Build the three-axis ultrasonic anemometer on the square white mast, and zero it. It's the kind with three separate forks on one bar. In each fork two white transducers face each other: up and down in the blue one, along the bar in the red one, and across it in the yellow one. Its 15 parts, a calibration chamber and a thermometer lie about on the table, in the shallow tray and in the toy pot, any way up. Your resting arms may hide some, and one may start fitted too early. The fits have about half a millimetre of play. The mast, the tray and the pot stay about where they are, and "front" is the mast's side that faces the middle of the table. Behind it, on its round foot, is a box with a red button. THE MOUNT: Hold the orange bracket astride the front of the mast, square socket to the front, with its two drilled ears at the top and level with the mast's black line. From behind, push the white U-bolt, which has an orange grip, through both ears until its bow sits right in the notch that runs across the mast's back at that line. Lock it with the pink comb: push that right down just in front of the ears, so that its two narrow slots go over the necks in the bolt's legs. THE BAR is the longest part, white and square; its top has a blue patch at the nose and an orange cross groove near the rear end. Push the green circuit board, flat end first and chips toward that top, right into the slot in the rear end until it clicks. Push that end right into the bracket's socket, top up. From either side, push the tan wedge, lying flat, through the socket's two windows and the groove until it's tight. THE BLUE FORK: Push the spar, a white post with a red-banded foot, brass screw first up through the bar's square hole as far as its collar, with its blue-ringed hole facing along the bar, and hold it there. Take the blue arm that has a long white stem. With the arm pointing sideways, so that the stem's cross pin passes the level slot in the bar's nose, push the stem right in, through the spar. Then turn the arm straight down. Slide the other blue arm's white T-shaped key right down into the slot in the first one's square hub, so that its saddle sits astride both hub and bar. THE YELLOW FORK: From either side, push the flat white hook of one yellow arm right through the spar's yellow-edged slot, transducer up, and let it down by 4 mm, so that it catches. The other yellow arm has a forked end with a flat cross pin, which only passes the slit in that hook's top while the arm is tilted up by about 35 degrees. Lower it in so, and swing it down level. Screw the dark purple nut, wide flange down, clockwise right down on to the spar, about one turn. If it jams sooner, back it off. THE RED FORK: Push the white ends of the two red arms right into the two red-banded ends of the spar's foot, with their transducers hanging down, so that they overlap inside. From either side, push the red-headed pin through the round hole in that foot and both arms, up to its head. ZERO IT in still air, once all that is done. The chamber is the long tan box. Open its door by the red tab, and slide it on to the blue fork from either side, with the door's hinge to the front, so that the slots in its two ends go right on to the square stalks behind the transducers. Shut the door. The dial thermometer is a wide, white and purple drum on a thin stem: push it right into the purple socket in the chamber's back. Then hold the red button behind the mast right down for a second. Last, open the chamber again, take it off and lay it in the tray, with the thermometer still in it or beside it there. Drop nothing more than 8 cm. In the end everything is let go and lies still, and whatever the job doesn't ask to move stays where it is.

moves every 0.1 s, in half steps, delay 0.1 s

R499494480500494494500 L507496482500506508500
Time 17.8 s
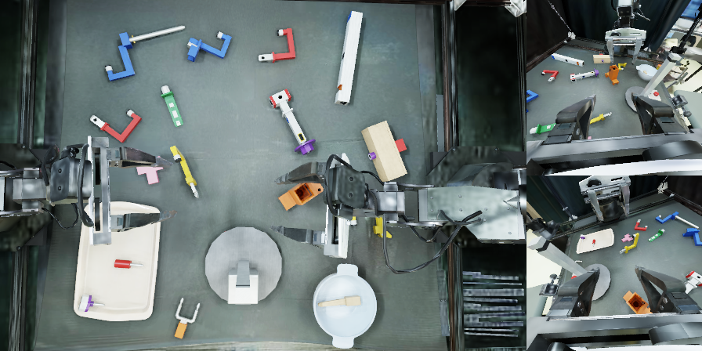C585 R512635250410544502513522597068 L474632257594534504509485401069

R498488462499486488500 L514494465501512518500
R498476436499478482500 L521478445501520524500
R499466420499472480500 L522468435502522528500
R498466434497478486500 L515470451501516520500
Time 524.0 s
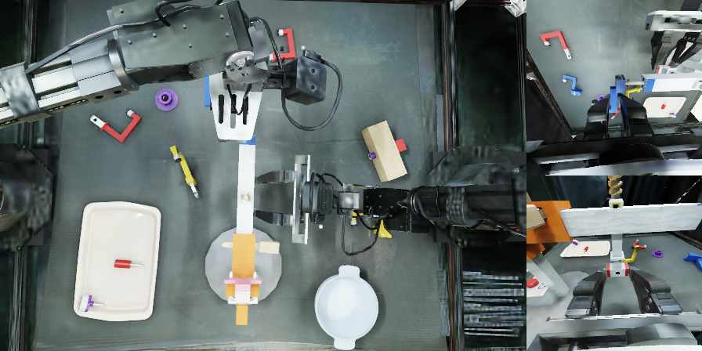C585 R499650254401515506506501600039 L495630290499600499497499400012

R500490496496500498490
R502490496496500496490
R504490496496500492490
R504492498500500494490
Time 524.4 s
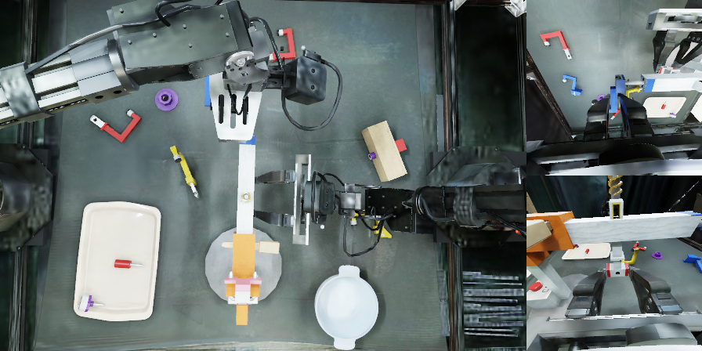C585 R500648254401516506506503600039 L495630290499600499497499400012

R502494500502498494490
R500494502504498498490
R500496504506500500490
R498494502
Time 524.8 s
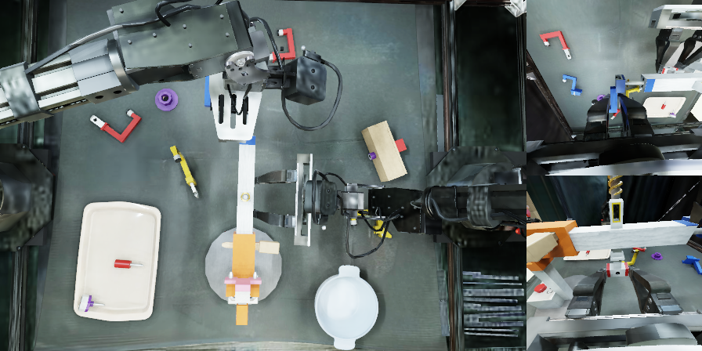C585 R500645254402517505506502600039 L495630290499600499497499400012

R498494500502500502490
R498490500498500502490
R498492498496500500490
R500492498496500498490
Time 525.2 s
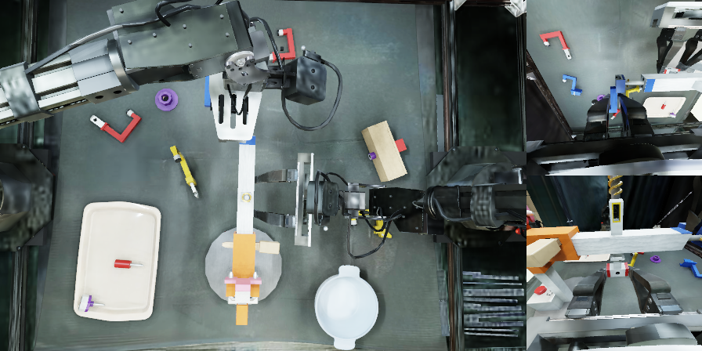C585 R500643254401515506506501600039 L495630290499600499497499400012

R502492496494500496490
R502494498498500494490
R502496500500500492490
R500496500504500496490
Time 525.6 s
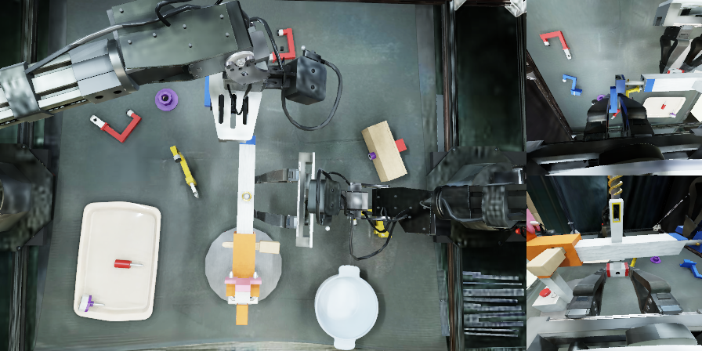C585 R500641254402516506506503600039 L495630290499600499497499400012

R498496502506500500490
R496496500
R494494500502500506490
R496496500
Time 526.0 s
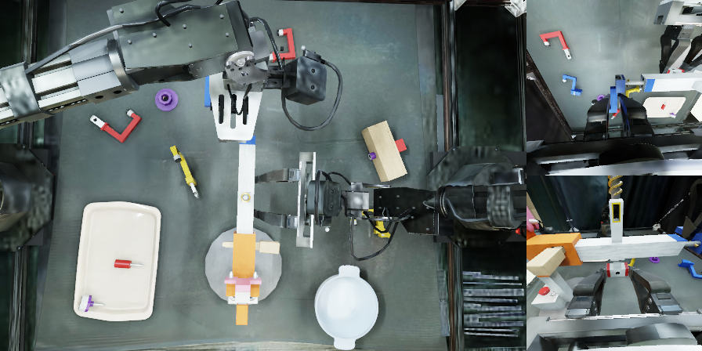C585 R500641254402518506506501600039 L495630290499600499497499400012

R496498500498500502490
R496498498
R496498500
R496498500
hold
R496498500
hold
R496496500
R496498500
hold
hold
R496498500
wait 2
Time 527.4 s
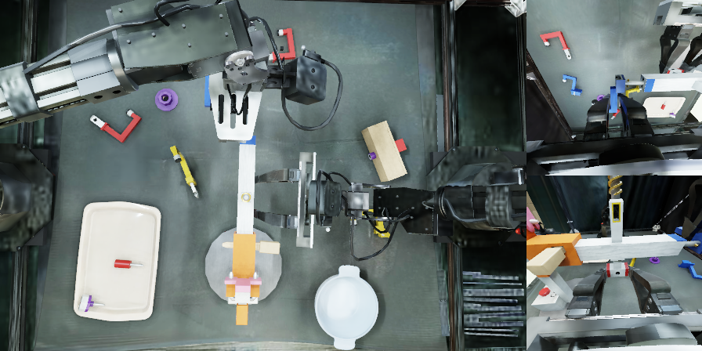C585 R500641254402517506506502600039 L495630290499600499497499400012

hold
L500500496
L500500492500502502490
L501498488
R496496498 L501498484
L501500478
L502498472
L500500472
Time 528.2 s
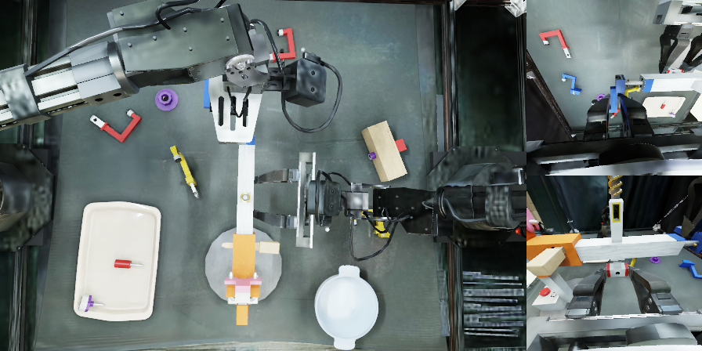C585 R500641254402517506506502600039 L495630289498600500497500400012

L500498468
R498496500 L500498464
R498496500 L500498464
L502500466
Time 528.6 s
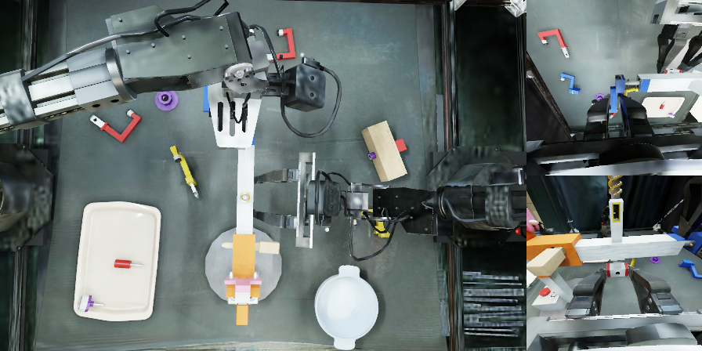C585 R500641254402517506506502600039 L494630288498600500497500400012

L504500462
L503500456
L504500458
L504500458
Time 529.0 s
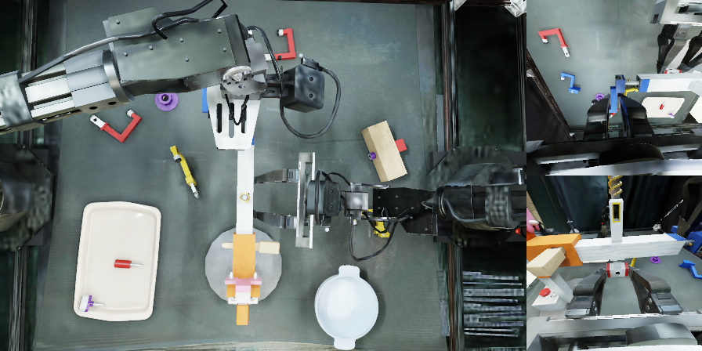C585 R500641254402517506506502600039 L494630287498600501498501400012

L505500456496506500490
L507500451496506500490
L507502450494506500490
L505502454494506500490
